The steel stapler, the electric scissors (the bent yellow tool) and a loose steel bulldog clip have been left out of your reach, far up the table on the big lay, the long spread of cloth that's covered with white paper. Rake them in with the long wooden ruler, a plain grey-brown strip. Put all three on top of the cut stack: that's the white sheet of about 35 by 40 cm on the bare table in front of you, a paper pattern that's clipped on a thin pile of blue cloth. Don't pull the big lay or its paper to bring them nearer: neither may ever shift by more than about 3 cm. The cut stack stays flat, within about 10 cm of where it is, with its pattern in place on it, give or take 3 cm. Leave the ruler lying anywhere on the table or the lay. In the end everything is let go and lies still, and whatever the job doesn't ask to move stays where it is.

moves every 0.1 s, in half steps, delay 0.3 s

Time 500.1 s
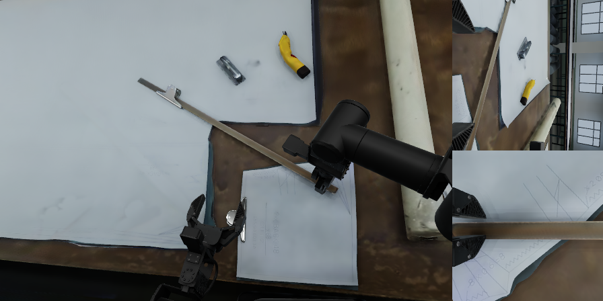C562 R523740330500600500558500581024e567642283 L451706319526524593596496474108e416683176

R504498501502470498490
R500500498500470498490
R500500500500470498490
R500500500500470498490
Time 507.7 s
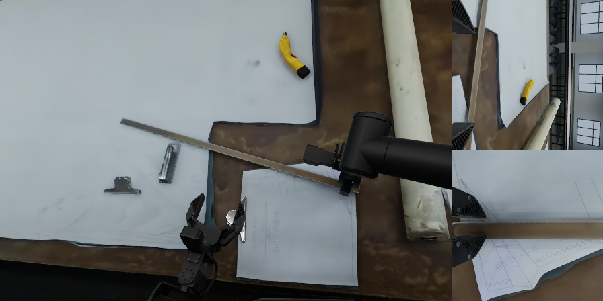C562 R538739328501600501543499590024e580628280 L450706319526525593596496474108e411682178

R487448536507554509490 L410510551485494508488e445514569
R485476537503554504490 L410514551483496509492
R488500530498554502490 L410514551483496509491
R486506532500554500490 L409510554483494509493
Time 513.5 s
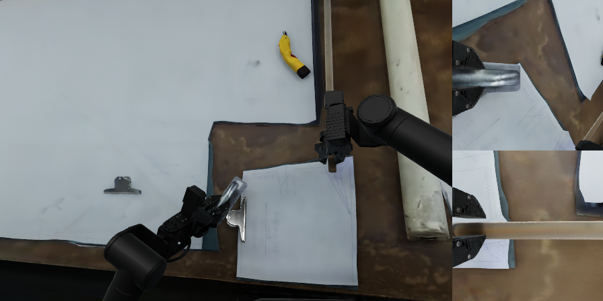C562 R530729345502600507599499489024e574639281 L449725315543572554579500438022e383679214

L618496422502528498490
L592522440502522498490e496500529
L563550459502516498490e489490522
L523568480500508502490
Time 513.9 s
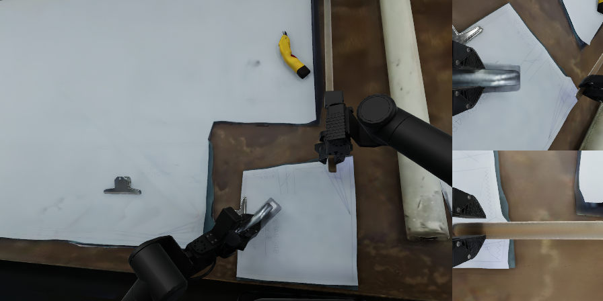C562 R530729345502600507599499489024e574639281 L472726299552573545565500424022e384680215

L512568486
L504546497
L501528496
L502508500
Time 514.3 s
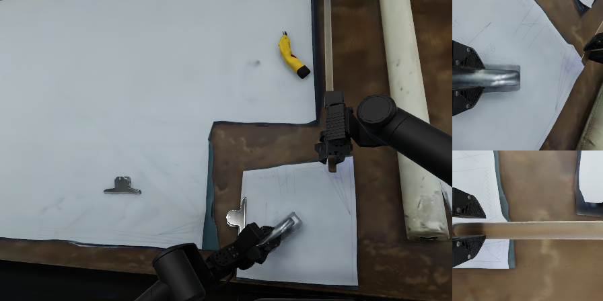C562 R530729345502600507599499489024e574639281 L482736292557572541558501418022e383680218

hold
hold
hold
R494522499494498501490 L502498498500500498518
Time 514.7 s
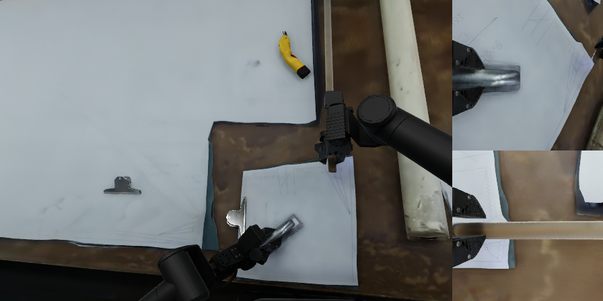C562 R530729345502600507599499489024e574639282 L482741292557572540558500418022e383680218

R489544495490498501490 L502498500500500500518
R487536494492492499490 L500496500500500500540
R493518495496488499490 L500492500500500500540
R494504501496486501490 L498472498500500500529
R496500501496486501490 L491454495500500500514
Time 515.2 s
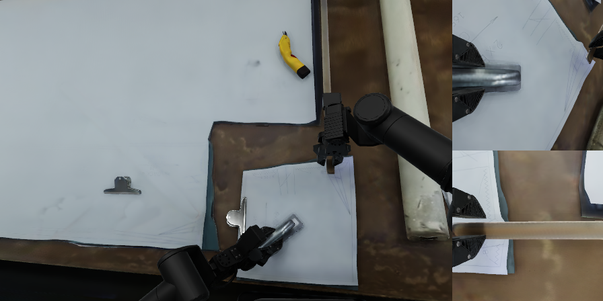C562 R529733344501600503600500491024e569641283 L483741292557572540558500418037e383679218

R496498503498488498490 L468426503500496500505
R496498501498486498490 L442410506500492500500
R492502499498482500490 L409438529500484502500
R488504498498480500490 L383478543497476505500
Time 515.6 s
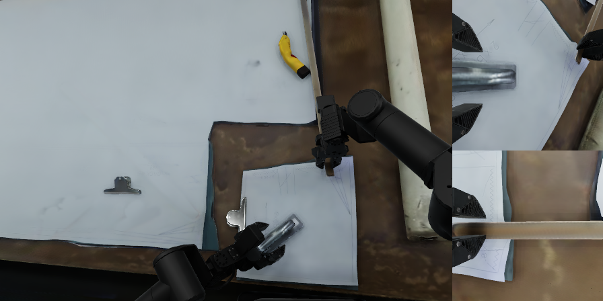C562 R529735344501600500600499500024e562641284 L481734291557572539558499418071e382678217

R490508497500478500490 L372498549495474507500
R490510497502474500490 L372502549495474507500e481462466
R489512494502472500490 L373502547495474505500
R487514494502470500490 L373502547493474505500
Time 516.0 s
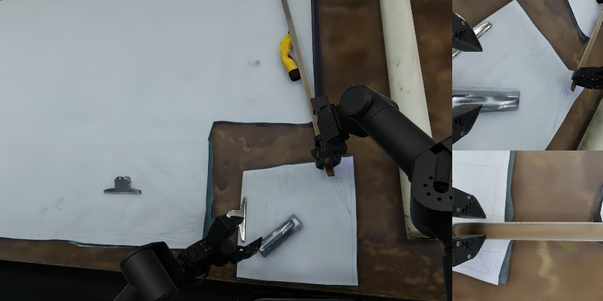C562 R528736344501600499599500513024e555640285 L463724296551574544567498425072e378672211

R487512494500470500490 L373502547495474505500
R487508496500470500490 L374500549495474505500
R488504498502470500490 L373502545494474503500
R489502495502470500490 L373498547494474503500
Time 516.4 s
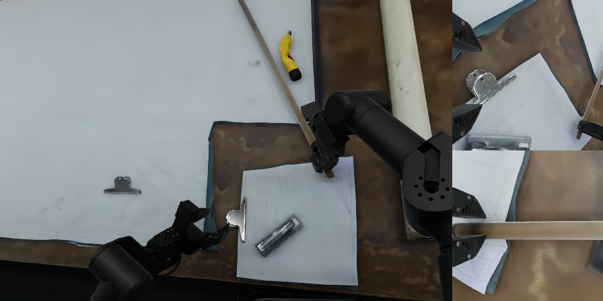C562 R526739343500600500595500532024e552639286 L439724305541577549579497438072e375667207

R489498495500470500490 L372498549495474505500
R492498497500470498490 L376498548495474505500
R487498496502470498490 L378498548494474503500
R485498494502470500490 L377496546494474503500
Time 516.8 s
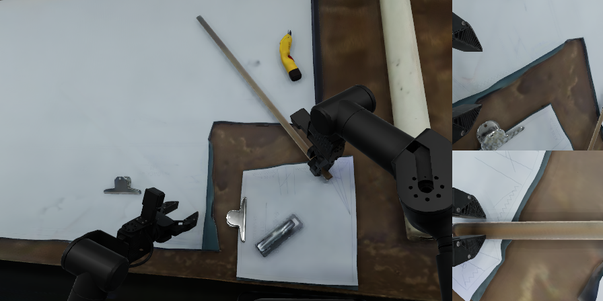C562 R523740343500600500586500552024e551636286 L414725314530580551588497453072e374665207

R487498494500470500490 L375496546495474505505
R491498495500472500490 L377496546494476503505
R489498494500470500490e508496501 L379500546494476503500
R489498494500470500490e510498501 L377500546494474503500
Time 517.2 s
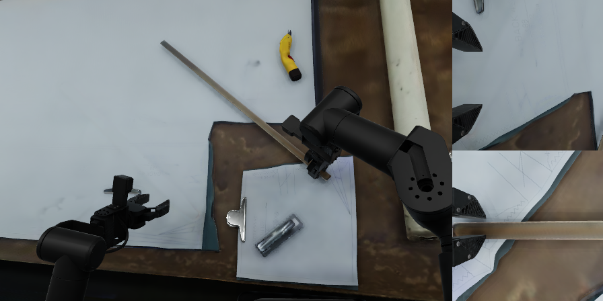C562 R521740342500600501573500569024e551633286 L389725323519583552595498470073e372663214

R482500490498472502490 L381500546494474503500e482456557
R480502491500470500490 L383498545494476503500e483448563
R489500494502470498490 L404498532495482505500
R487500492500470500490 L429498524496486503500
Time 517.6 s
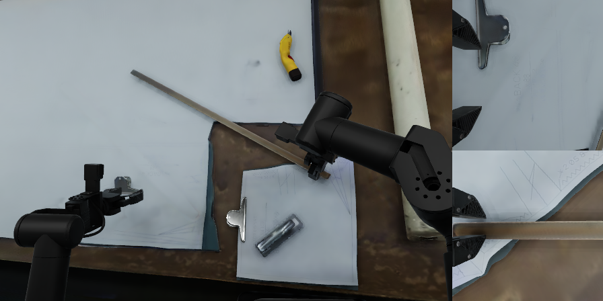C562 R519739341500600501557500582024e553631286 L365725332508586551599498487077e368657224

R489498492500470500490e514502500 L468500513498492500500
R491498491500472498490e514506498 L488500504
R482502484498476502490
R480502489498476502490
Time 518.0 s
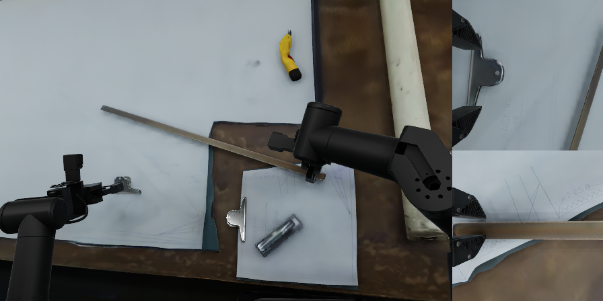C562 R516739340500600501538499593024e554629286 L348725338500587549600500499077e366650233

R495500495498486500490
hold
hold
hold
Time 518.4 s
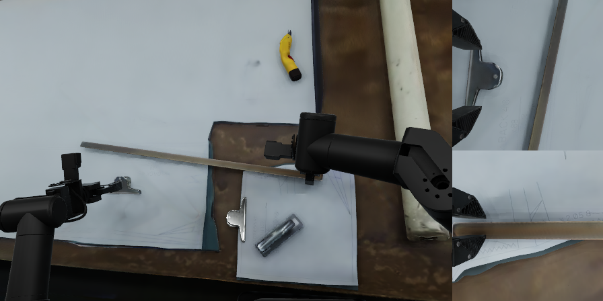C562 R513740339499600501522499598024e556629286 L347724338500587549600500499077e366649234

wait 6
R502484500502512502490 L499520510
R506468501503524504490 L499540518
R507452505503538506490 L499556522500502500500
R509446505503548506490 L500558526
R505460505501552506490e512524498 L501554524
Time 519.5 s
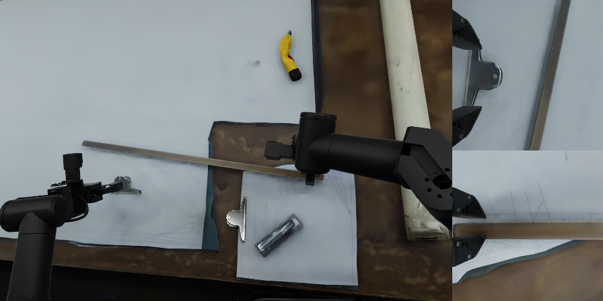C562 R513738338499600501526499596024e557629286 L347727339500587549600500500077e367650235

R503478506499552504490e500536498 L503546524
R498496500497552505490 L503532520
R496500501498552502490 L502520514
R496504499498554502490 L499506508
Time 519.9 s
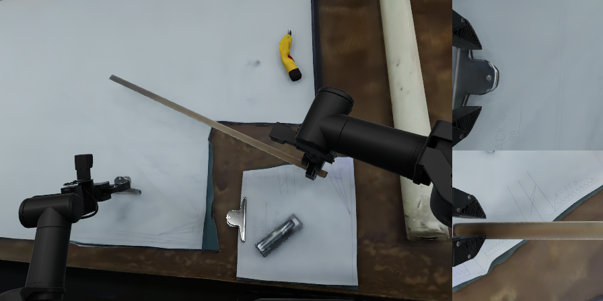C562 R516729339499600504557498582024e559630286 L347739343500588548600500499077e370655241

R493506497496554503490e502520498
R493508497496552503490e512514496 L500498502500500500460
R504508501499550496490 L500498502500500500460
R500510498498550498490 L500500500500502500460
